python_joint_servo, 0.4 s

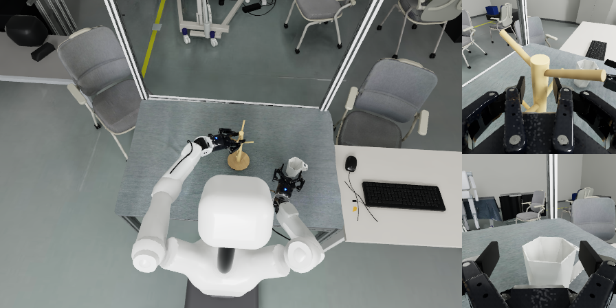R joints -12 -17 37 -75 42 43 -27, 480 -322 128, 93 -36 -2, -36 -93 -5, 89. L joints -55 3 -48 -44 -50 -37 -12, 577 -61 235, 44 -85 -30, -89 -46 -1, 44. Camera -153 -2 1362, 49 -1 -87, 2 -100 3
right.servo_j([-0.217, -0.305, 0.652, -1.317, 0.732, 0.750, -0.464])
right.gripper.move(0.089)
left.servo_j([-0.961, 0.048, -0.839, -0.772, -0.876, -0.645, -0.214])
left.gripper.move(0.044)

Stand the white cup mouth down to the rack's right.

right.servo_j([-0.229, -0.331, 0.709, -1.313, 0.696, 0.819, -0.473])
left.gripper.move(0.045)
